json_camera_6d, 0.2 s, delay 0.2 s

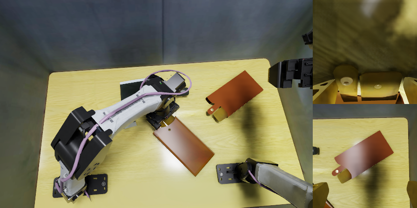R 353 -81 439, -3 -19 98, 100 -8 1, 88. L 34 57 696, 15 42 89, 71 -67 20, 71. Camera 697, 0 -28 -96
{"right": {"position": [0.353, -0.081, 0.439], "rotation": [-0.078, -0.979, -0.188, 0.997, -0.082, 0.015], "gripper": 0.088}, "left": {"position": [0.034, 0.057, 0.696], "rotation": [-0.688, -0.605, 0.401, 0.710, -0.675, 0.200], "gripper": 0.071}}

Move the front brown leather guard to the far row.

{"right": {"position": [0.353, -0.081, 0.439], "rotation": [-0.078, -0.979, -0.189, 0.997, -0.082, 0.015], "gripper": 0.089}, "left": {"position": [0.034, 0.044, 0.652], "rotation": [-0.675, -0.590, 0.444, 0.715, -0.671, 0.195], "gripper": 0.061}}
